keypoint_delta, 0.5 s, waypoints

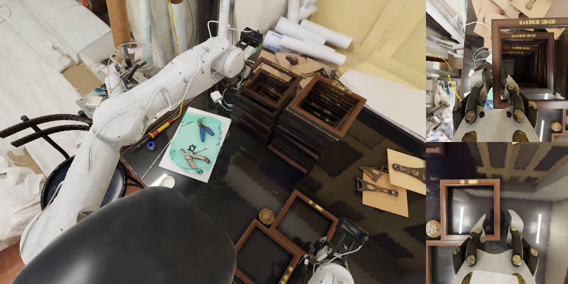R 361 772 71, 43 74 52, 77 0 -63, 38. L 125 614 630, 41 74 53, 79 0 -62, 19. Camera 836, 0 87 49, 100 0 0

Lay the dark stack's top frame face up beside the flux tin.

R579423463481496511496496517 L387496471518502460559501447
